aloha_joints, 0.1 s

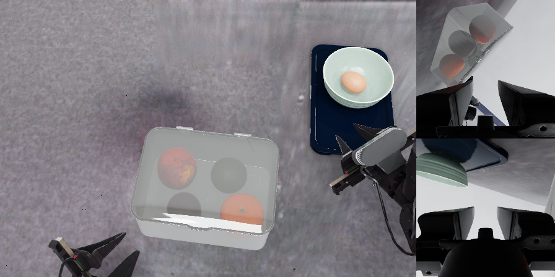R joints -1 97 38 37 -23 -24, 440 -234 108, 84 41 -36, -51 83 -22, 35. L joints -45 50 1 37 -13 47, 228 128 133, 82 -54 -21, 50 46 74, 37. Camera 0 -2 858, 50 1 -87, 2 -100 -1
[-0.792, 0.868, 0.017, 0.649, -0.236, 0.819, 0.42, -0.011, 1.690, 0.661, 0.644, -0.403, -0.415, 0.40]

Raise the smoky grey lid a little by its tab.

[-0.816, 1.131, 0.078, 0.873, -0.168, 1.065, 0.41, 0.018, 1.701, 0.512, 0.985, -0.523, -0.589, 0.41]
